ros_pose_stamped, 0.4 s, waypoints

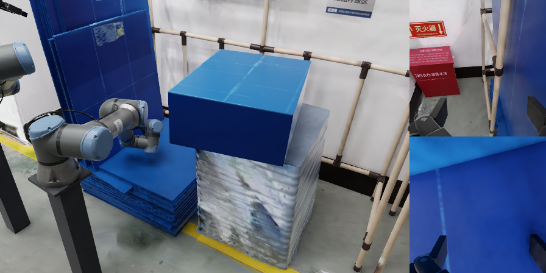R 771 92 375, 32 86 -41, -94 35 0, 88. L 369 368 1079, 84 3 -54, 1 -100 -3, 87. Camera -507 -1305 1463, 70 48 -54, 57 -82 1
right_pose: {position: {x: 0.7705, y: 0.0923, z: 0.3754}, orientation: {x: -0.478, y: 0.689, z: 0.311, w: 0.447}}
right_gripper: {position: 0.0875}
left_pose: {position: {x: 0.3695, y: 0.3682, z: 1.0790}, orientation: {x: -0.877, y: 0.002, z: -0.479, w: 0.017}}
left_gripper: {position: 0.0870}

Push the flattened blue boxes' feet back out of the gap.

right_pose: {position: {x: 0.7678, y: 0.1009, z: 0.3768}, orientation: {x: -0.479, y: 0.689, z: 0.312, w: 0.446}}
right_gripper: {position: 0.0872}
